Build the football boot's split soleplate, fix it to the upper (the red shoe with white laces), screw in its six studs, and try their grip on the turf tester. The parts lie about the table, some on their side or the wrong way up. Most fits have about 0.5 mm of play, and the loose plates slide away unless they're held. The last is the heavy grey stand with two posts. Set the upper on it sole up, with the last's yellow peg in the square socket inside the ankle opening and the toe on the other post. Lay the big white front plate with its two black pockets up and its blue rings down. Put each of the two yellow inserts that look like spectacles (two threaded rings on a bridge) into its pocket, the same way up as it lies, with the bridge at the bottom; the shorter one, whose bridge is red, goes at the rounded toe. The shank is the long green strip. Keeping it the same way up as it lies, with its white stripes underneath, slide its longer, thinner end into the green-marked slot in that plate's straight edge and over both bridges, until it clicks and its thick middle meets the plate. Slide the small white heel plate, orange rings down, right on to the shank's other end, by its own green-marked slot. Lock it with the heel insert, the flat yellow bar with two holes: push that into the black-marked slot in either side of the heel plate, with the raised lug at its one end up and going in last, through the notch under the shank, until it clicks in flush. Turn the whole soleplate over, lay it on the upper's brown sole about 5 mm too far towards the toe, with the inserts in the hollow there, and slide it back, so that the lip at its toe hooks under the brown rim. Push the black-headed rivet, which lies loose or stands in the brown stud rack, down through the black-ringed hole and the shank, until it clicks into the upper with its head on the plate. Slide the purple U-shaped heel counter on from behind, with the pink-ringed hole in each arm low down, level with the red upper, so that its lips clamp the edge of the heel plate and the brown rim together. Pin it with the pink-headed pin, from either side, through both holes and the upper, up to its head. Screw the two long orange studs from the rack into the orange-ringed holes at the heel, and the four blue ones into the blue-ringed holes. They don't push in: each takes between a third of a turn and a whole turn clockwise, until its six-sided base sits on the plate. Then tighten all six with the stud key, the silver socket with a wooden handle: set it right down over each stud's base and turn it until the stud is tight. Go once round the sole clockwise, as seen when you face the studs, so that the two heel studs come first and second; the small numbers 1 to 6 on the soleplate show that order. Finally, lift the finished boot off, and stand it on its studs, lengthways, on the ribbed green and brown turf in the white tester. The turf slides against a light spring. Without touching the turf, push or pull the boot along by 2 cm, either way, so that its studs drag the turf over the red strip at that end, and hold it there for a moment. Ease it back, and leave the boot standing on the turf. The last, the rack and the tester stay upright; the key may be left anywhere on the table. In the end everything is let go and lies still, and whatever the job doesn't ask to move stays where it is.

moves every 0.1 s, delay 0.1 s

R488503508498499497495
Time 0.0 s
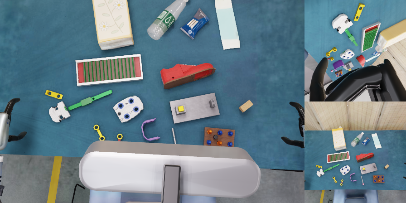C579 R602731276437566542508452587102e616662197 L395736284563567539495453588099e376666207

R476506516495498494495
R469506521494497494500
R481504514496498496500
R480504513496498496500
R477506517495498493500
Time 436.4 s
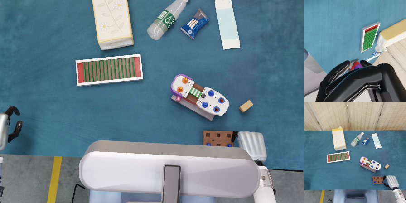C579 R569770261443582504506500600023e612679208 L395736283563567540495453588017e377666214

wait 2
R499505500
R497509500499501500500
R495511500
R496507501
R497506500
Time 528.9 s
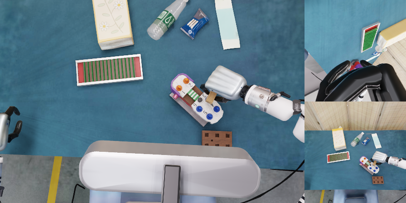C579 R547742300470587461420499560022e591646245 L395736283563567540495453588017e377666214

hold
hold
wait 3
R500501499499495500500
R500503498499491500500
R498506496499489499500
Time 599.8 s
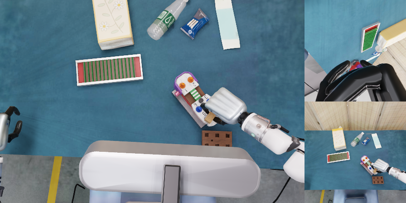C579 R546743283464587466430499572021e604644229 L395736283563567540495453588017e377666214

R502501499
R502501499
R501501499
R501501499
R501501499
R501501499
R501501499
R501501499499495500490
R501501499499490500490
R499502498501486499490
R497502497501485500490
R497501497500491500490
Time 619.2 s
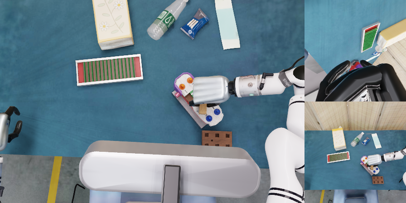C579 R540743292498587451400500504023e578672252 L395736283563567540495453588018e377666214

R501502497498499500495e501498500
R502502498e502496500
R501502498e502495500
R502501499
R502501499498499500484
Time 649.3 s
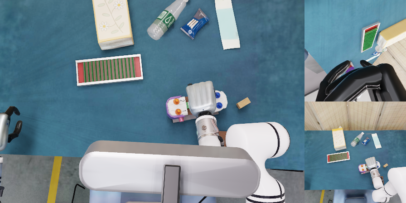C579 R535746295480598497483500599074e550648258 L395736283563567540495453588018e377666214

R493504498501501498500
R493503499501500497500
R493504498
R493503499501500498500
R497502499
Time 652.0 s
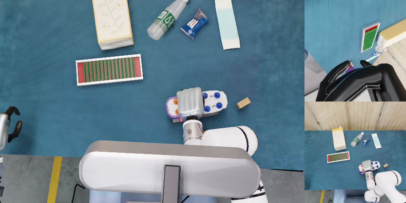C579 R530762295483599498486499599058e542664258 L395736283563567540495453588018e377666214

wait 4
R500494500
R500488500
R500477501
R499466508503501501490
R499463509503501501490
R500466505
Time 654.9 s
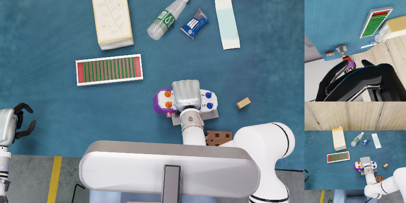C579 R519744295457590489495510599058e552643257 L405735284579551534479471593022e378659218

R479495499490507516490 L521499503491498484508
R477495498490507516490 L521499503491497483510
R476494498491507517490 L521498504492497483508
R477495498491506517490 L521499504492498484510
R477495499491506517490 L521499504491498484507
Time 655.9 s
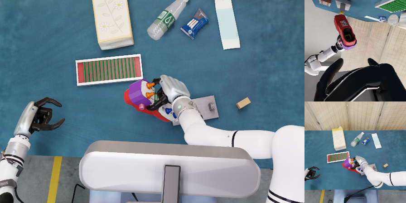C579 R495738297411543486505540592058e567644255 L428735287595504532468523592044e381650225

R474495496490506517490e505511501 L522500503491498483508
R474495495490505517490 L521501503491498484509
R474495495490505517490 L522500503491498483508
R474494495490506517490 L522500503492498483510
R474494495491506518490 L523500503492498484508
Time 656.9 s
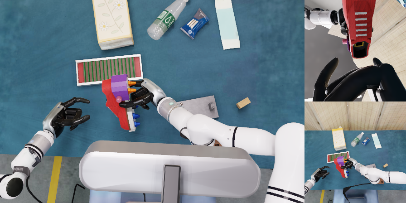C579 R475733297401490503496563577058e573661256 L448734289582465545485562577062e382653230

R489496496497501507490 L511497504498500496500
R490496495497501506490 L509498503498500497500
R490496495497501505490 L508498502499499497500
R490496496497501505490 L508498502499499497500
R490497496497500506490 L508498502498500497500
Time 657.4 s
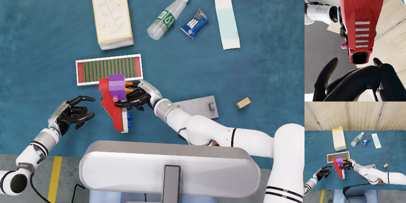C579 R472732297402483506494565575058e574666255 L452733290580463546487565575063e383654231

R492497496497500505490 L507498502499500497500
R494497496498500503490 L503499501
R495496496
R495497495
R495497495
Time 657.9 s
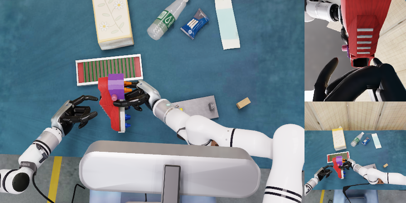C579 R471732297402480509493567574058e574668255 L454733291579461547489567574063e383655232

R495497496
R496498496
R497499497
R499499499
R500500500
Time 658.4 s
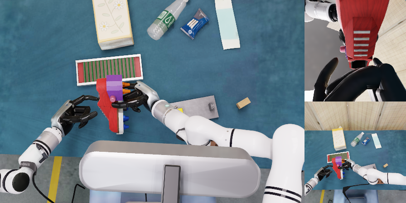C579 R469731296403478508491567574058e573668255 L454733291579461547489567574063e383655232

hold
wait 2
L505500505
L509500509
L510499509500501500500
L508499507
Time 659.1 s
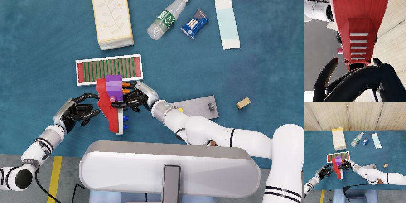C579 R469731296403478508491567573058e573668255 L456733293579461547489567574063e385655234

L506499505
L506498504
L506497504
L507496504
L506497503
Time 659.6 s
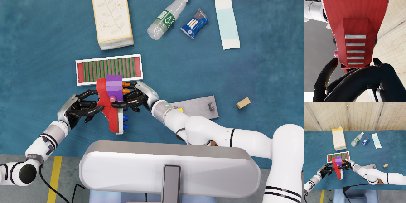C579 R469731296403478508491567573058e573668255 L459732295579461547490567574063e386655237

L504498501501501499484
L502499500500500499484
L500501500500500500473
L500500500500500500481
L500500500500500500482
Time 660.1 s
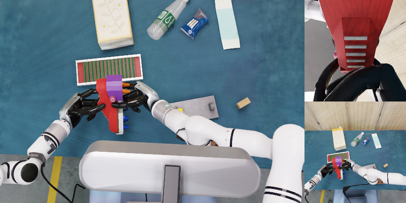C579 R469731296403478508491567573058e573668255 L460731296579460546490566574054e387655238

L500500500500500501482
hold
hold
hold
hold
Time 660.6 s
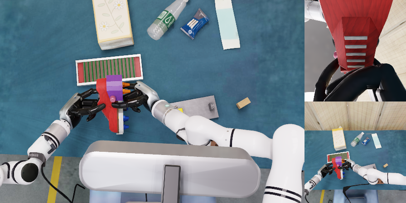C579 R469731296403478508491567574058e573668255 L461731296579460546490566574054e387655238

R500500500500500500514
hold
R500500500500500500516
R500500499500500500509
R500501499500500500506
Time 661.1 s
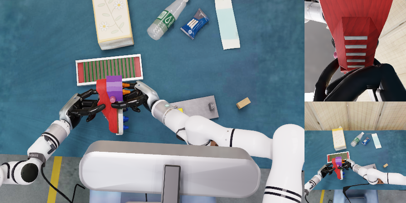C579 R469731296403478508490567574063e574668255 L460732296580461546490567574054e387655238

R500501499500500500505
R509503499
R516505499
R518505500
R511503499
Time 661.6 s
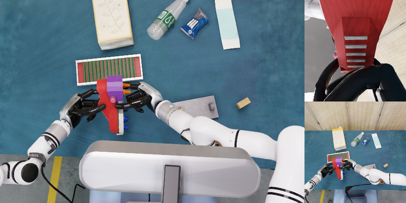C579 R473732296403477508490567574065e577669253 L461731296580461546490566574054e387655238

R508502498
R509503499
R510503500
R508503499
R507503499
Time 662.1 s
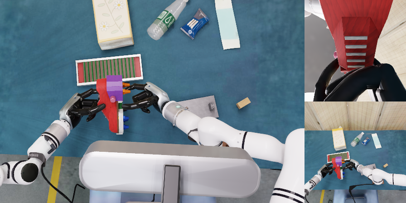C579 R477733296403477508490567574065e580669252 L461731296580461546490566574054e387655238

R508503499
R508502499
R505502499
R502501499
hold
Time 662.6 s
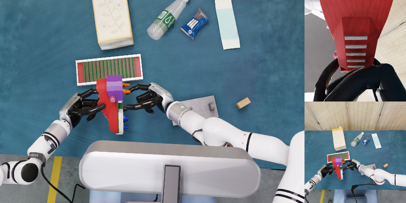C579 R480733296403477508491567574065e583669250 L461731296580461546490566574054e387655238

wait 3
R515500497504500496500 L507492507504500504490
R530499496508500492500 L515484514509499508490
R535499499509501491500 L518481514510499507490
R535499499509501491500 L518484512509499507490
R535499497509501490500 L519484513509499508490
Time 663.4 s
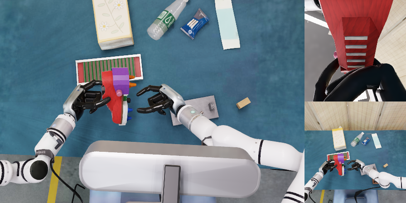C579 R489733293401485506496561579065e589667247 L464726301582463543484557581054e392653243

R534500498509501491500 L519483513509500508490
R534499497509501491500 L518485513508501509490
R537499496509501490500e516487487 L515488514508501510490
R534499498508501491500e514487487 L514489514508501509490
R534499498509501491500 L511494513506502510490
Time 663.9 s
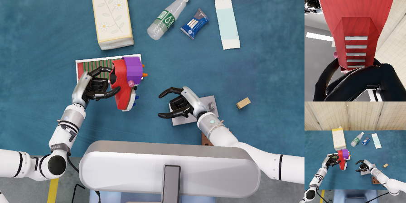C579 R506732290400501505505549587065e598662240 L472719308588471538475539588054e401652252

R536499496510501490500 L509498514505503512490
R535500497509501491500 L507499513505502511490
R534499497508501491500 L503502512505503512490
R536499496509500490500 L501507511503504513490
R534499496509501491500 L500507511502503512490
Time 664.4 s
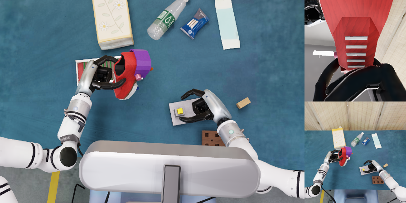C579 R522732288402517507513533593065e606660231 L476718314594486532472525593054e409649257

R534499496509501491500 L499509511502503512490
R535499495509500491500e511493478 L497512511501504514490
R535499497509501491500e510492479 L496514509500504513490
R534499496509501491500 L495513509500504512490
R534498495509500490500 L494515510500504514490
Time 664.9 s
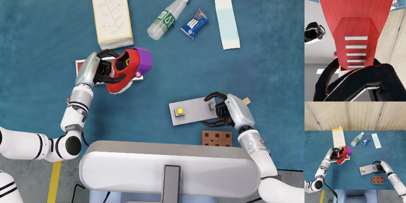C579 R541731285406533512517514598065e612657218 L475723320596509525474515595054e416645259

R534499495508501491500 L495514509500504513490
R534499496509501491500 L495515509500504512490
R536499495509501490500 L494517509500504514490
R534499496508501491500 L494516508499503513490
R534499496509500491500 L495515508499504512490
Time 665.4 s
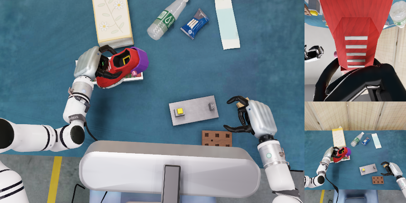C579 R558731282413546519519496598066e616656205 L472731325593531519477508597054e422644261

R536499495510500490500 L493516509500504513490
R533499495509501491500 L493516509500504513490
R532499495508500491500 L495516509499504513490
R534499495509500491500e500500488 L494516510499504514490
R533499495509500491500 L494515509500504513490
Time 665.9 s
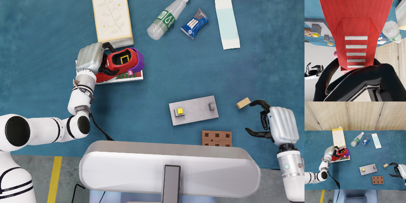C579 R575730280422556527517478596066e616656195 L469738329585552513483504598054e429645263

R532498495509500491500 L494516509500504513490
R532499495509500491500 L493516509499504513490
R530499495508501492500 L494514508499503512490
R516499497505500495500 L496509505500502507490
R513499498504500496500 L498509503500502505490
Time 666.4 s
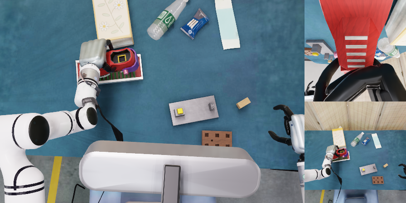C579 R591729277432564536513462592066e616657190 L466745333573568508488501599054e436648264

R514499498504500496500 L497510503500501505490
R515500498504501497500 L497510503500501504490
R511500498504500498500 L498509502500501503490
R509500498503500498500 L497507502500501503490
R507500499502500498500 L497506502
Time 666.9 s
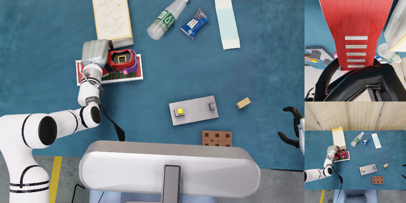C579 R598729276436566540510456589066e616660188 L466749335569572507490501599054e439651265

R506500499502500498500 L497505502500501502490
R506500499502500499500 L496505501500501503490
R506500499502500499500 L497505501500501503490
R505500499 L498505502
R502500499 L498503502
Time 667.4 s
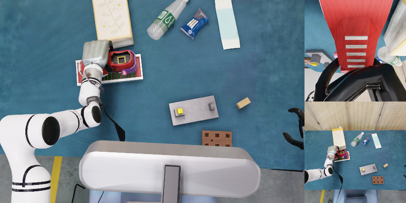C579 R602729275438567542508453588066e616661188 L465752335567574506491500600054e440653265

L498501501
L498500500
L498500500
L498500501
L498500501
hold
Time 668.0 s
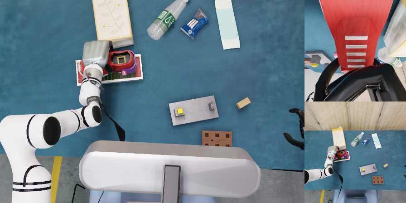C579 R602729275438566542508453588066e616661188 L465752335567574506491500600054e440653265

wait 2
L500504499
L501507499501500500490
L501508498502500500490
L501507499
L500507500
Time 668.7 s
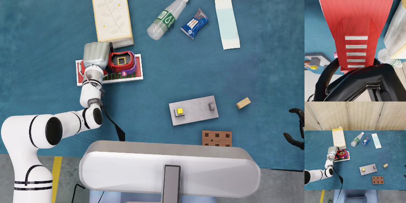C579 R602729275438566542509452588066e616661188 L465754335567574507491499600054e440656265

L500507500
L500507500
L500504500
hold
hold
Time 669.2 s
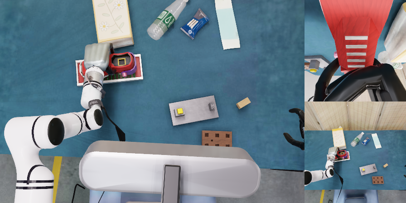C579 R602729275438566542509452588066e616661188 L465757335567574507491498600054e440659265

hold
L498501499
L495501499
L492500499
L491500499
L491500499
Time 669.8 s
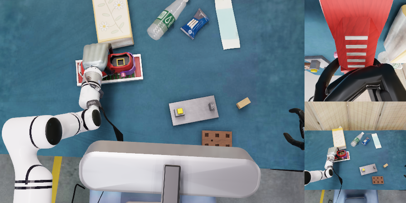C579 R602729275438566542509452588066e616661188 L464757335567574507491498600054e439659265

L491500499
L493500499
L492501499
L491501499
L492500499
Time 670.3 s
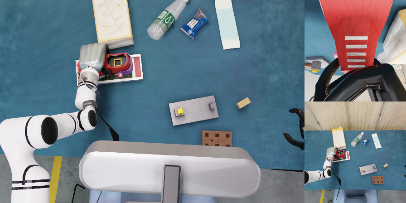C579 R602729275438566542509452588066e616661188 L461757335567574507492498600054e437659265

L495500499
L497501499
L497501499
L497501499
L498501499
hold
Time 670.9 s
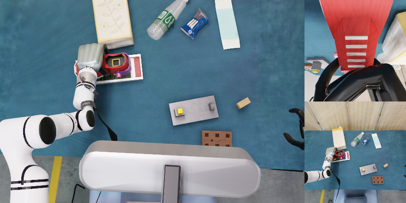C579 R602729275438566542509452588066e616661188 L460757335567574507491498600054e436658265

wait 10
L499500499
L498500499
hold
hold
hold
hold
L501500500
L504500500
L506500500
L509500501
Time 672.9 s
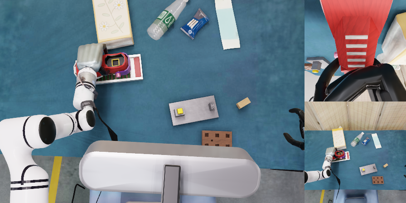C579 R602729275438566542509452588066e616661188 L459757334566574508491498600054e436658265

L511500501
L512500501
L512500501
L512499501
L512499501
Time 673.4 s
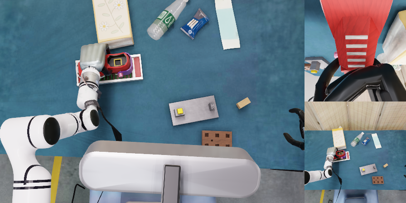C579 R602729275438566542509452588066e616661188 L461757335566575508490498600054e438659265

L512499501
L511499501
L509499501
L507499501500501499514
L506499500
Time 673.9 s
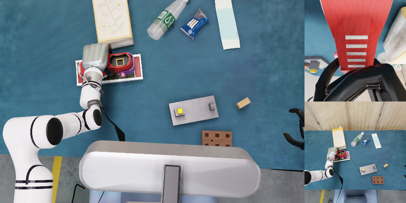C579 R602729275438566542509452588066e616661188 L463757335566575508490498599054e439659265

L506498500500501499520
L506498500500501499514
L505499500500501500508
L503500500
hold
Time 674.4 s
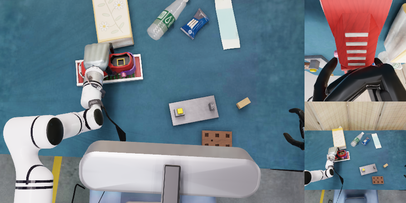C579 R602729275438566542509452588066e616661188 L465757335566574507491498600066e439658265

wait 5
L496484499
L491469498
L481467495503500500500
L474475487505500500500
L477487485504500501500
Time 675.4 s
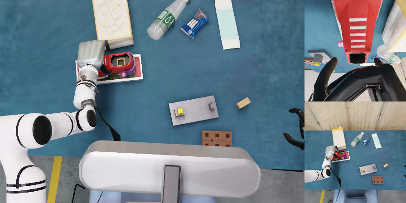C579 R602729275438566542509452588066e616661188 L461747333567574508491497600066e435650264

L475491484504500501500
L473494480505500501500
L467496477506499502500
L470495478506500501500
L470495478506500501500
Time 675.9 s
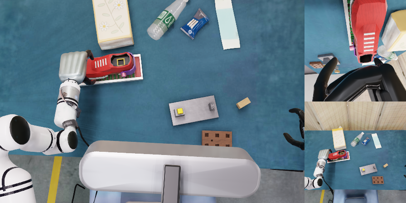C579 R602729275438566542509452588066e616661188 L449744324566574514492489599066e426649263

L469495478506500501500
L469496476505500501500
L469495476505500502500
L470495477506500501500
L470495477506500501500
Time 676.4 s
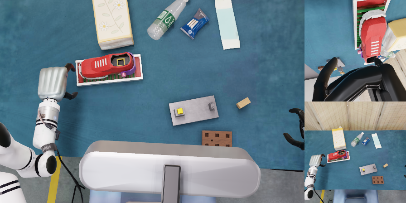C579 R602729275438566542509452588066e616661188 L433741312565573521493478597066e413655259

L469497476505500501500
L471497476505500501500
L470496476506500501500
L471496476506500501500
L471497476505500501500
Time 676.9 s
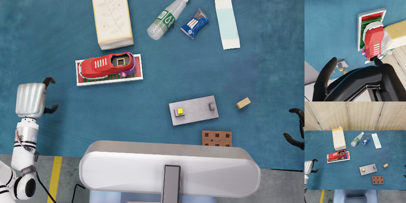C579 R602729275438566542509452588066e616661188 L419739301564571529493468594066e402662252

L471497477505500501500
L471496476505500501500
L473497478505500501500
L483498485503500501500e483505479
L487498488503500501500e484502479
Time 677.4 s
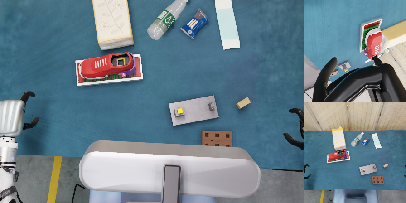C579 R602729275438566542509452588066e616661188 L405737291564569535494460591066e393667243

L486496490504500500500
L485497489
L489498491502500501500
L491498492e490499484
L493499494501501500500e490498483
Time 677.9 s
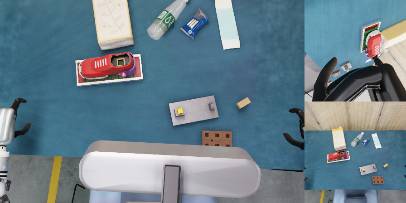C579 R602729275438566542509452588066e616661188 L399736287563568538494456589066e388669236

L492498495
L493498495502500500500
L493498495
L495499495
L497499497e495498490
